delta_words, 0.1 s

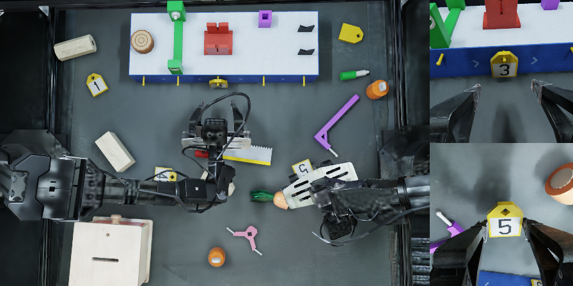R 160 825 -4, -7 98 17, -92 0 -38, 40. L -42 809 157, 1 35 94, 100 -1 -1, 61. Camera 868, -6 99 8, 100 6 0

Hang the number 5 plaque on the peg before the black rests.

R left 5 up 11 near 2 ccw 1 close 10 L right 0 open 1
